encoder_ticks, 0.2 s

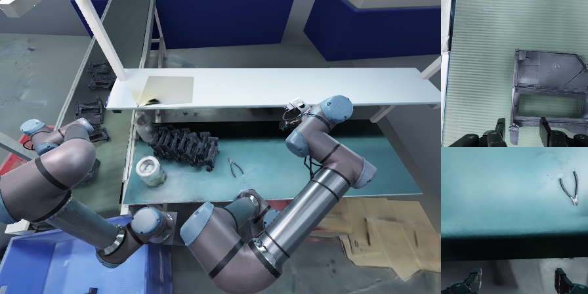R joints 44 -127 111 -95 -71 -41, 372 -347 419, 48 -2 -88, 1 100 -1, 88. L joints 134 -69 98 -116 -93 31, 336 775 107, 2 -7 -100, -25 97 -7, 45. Camera -127 -23 1032, 53 -1 -85, 3 -100 2
2548,607,3307,967,1243,1580,88,3576,1261,3159,724,986,2402,45

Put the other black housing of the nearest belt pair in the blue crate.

2548,607,3307,967,1243,1580,88,3573,1251,3173,721,986,2413,45
